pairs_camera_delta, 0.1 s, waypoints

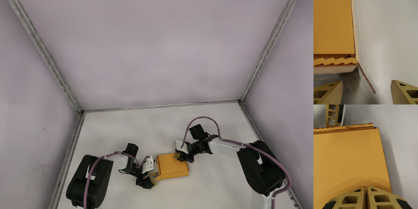R 103 278 870, -73 49 48, -4 -73 68, 0. L -9 376 824, 81 51 29, -1 50 -86, 48. Camera 884, -3 -68 -73

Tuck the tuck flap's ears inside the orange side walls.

R: position x=+2 y=+5 z=-3 rotation rx=-1.1 ry=+1.3 rz=-1.0 | L: position x=+4 y=+0 z=-3 rotation rx=+0.4 ry=-2.9 rz=-3.5 grip=+10
